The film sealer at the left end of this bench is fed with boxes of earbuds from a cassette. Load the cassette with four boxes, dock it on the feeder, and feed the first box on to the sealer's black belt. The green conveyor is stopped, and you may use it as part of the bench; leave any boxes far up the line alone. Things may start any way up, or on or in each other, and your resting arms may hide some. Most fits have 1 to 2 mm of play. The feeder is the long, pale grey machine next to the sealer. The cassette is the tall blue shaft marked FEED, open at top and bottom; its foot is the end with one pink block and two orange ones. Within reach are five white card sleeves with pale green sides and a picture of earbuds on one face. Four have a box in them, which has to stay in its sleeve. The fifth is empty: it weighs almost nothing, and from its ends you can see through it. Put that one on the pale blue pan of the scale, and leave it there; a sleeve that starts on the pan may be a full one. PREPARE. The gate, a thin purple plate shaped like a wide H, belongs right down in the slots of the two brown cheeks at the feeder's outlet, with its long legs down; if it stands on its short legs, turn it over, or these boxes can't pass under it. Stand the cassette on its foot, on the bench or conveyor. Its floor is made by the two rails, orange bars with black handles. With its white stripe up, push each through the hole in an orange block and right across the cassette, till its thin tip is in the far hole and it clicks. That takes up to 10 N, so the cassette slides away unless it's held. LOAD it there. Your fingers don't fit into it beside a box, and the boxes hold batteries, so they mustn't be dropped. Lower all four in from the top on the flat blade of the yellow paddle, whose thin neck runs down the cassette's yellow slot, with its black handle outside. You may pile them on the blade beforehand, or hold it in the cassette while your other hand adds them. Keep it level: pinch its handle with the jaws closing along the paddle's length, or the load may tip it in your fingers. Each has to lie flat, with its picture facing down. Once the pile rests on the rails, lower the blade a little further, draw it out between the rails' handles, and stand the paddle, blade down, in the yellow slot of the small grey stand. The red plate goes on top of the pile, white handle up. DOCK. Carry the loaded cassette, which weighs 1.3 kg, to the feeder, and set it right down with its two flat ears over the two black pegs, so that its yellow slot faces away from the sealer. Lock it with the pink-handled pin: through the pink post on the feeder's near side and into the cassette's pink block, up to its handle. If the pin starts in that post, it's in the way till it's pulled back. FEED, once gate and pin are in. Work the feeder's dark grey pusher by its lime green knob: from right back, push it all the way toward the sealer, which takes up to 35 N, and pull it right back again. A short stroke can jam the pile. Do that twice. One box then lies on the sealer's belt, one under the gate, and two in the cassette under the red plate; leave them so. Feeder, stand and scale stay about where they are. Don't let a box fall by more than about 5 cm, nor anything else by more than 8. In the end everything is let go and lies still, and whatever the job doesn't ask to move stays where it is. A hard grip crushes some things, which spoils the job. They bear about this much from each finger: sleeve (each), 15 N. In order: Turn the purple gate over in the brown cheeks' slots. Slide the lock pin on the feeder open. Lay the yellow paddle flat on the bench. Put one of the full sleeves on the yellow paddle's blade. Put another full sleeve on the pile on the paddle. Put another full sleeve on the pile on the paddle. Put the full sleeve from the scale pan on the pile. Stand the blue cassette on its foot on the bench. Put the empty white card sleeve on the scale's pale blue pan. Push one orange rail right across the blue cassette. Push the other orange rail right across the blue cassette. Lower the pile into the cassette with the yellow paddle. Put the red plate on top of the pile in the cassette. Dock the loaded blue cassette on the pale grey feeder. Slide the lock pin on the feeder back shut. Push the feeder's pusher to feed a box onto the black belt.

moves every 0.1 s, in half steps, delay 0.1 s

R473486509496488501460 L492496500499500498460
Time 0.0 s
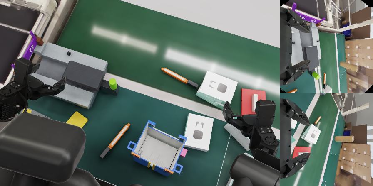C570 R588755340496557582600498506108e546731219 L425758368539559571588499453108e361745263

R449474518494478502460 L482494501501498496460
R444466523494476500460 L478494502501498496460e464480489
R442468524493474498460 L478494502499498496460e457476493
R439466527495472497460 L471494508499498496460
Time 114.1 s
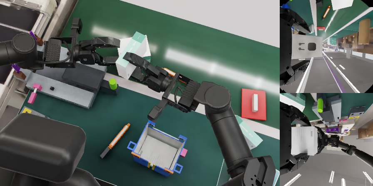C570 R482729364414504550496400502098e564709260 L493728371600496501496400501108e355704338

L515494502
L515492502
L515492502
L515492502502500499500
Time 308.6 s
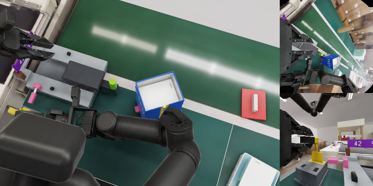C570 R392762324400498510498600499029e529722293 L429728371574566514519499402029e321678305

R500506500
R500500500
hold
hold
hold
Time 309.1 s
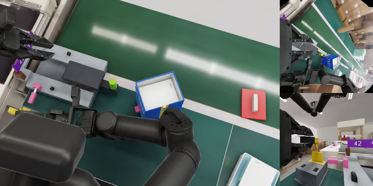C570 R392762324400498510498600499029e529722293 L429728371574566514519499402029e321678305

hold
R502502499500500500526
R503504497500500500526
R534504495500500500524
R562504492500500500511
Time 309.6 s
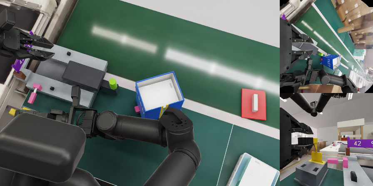C570 R393762324400498510498600499048e530722293 L429728371574566514519499402029e321678305

R557506495
R556504493
R563502489
R557508495
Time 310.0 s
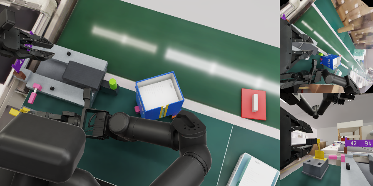C570 R404762323401498510497600499054e538719289 L429728371574566514519499402029e321678305

R555498498501504487500
R564490498500508475500
R561484504500510477500
R562486498503508479500
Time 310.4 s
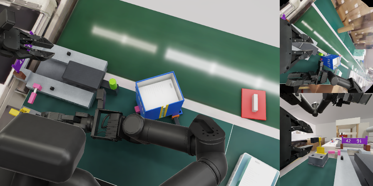C570 R416762322401509514509600498054e549712284 L429728371574566514519499402029e321678305

R569492494504506476500
R577494494504506476500
R547496498502504485500
R546498494503504487500
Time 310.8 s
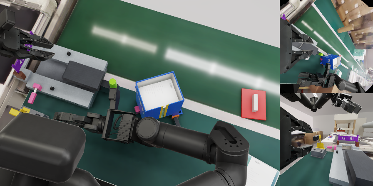C570 R429760322405524518524597500054e559703276 L429728371574566514519499402029e321678305

R561500490504504482500
R578502491505506480500
R551500497505504486500
R550502495503504487500
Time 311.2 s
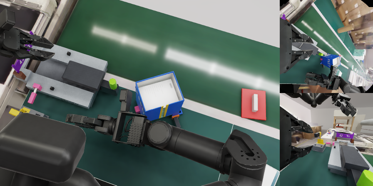C570 R441760321408534522535594501054e565697268 L429728371574566514519499402029e321678305

R562504492504504484500
R577506494506506482500
R552504494503504487500
R551502497503504489500
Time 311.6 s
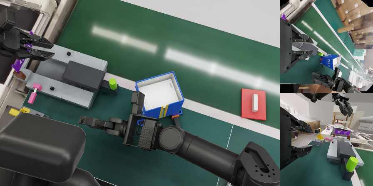C570 R453761319413542526544590503054e570692258 L429728371574566514519499402029e321678305

R562504494505504486500
R578508496506506482500
R551504497503504489500e507476465
R551502499504502491500e505478465
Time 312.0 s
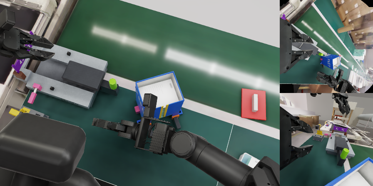C570 R465761318418550530553585504054e572687249 L429728371574566514519499402029e321678305

R565504497505502486500
R579506502506506484500
R551502503506504490500
R550502501504504491500
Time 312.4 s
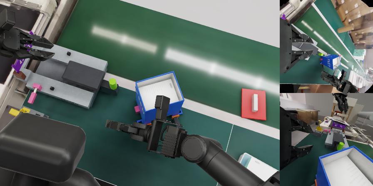C570 R476762318423555533560580505054e573684240 L429728371574566514519499402029e321678305

R564504499505504486500
R579506502506506484500
R555504504504504491500
R553504505504504491500
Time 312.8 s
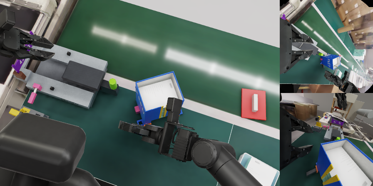C570 R488763317429560536566575506054e573682232 L429728371574566514519499402029e321678305

R566504501505504488500
R580504504507506486500
R555504504504506491500
R553504505504506491500
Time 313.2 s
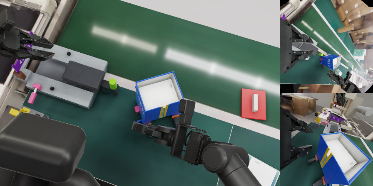C570 R500764317435564540572569506054e571681225 L429728371574566514519499402029e321678305

R566506501505504488500
R580506506507506486500
R555504504504504491500
R553504505502504493500
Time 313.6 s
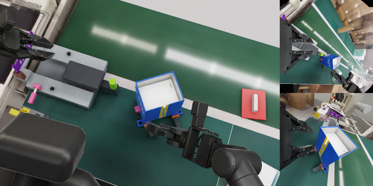C570 R511765318440567544577564506054e570680220 L429728371574566514519499402029e321678305

R566504505503504489500
R581506507505506486500
R553502505504504491500
R555506504504506491500e493508483
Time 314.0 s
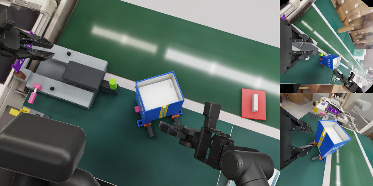C570 R524766319447570547581558506054e569680216 L429728371574566514519499402029e321678305

R566506505505506488500
R579506508505506488500
R551504505502504493500
R553506506502506491500
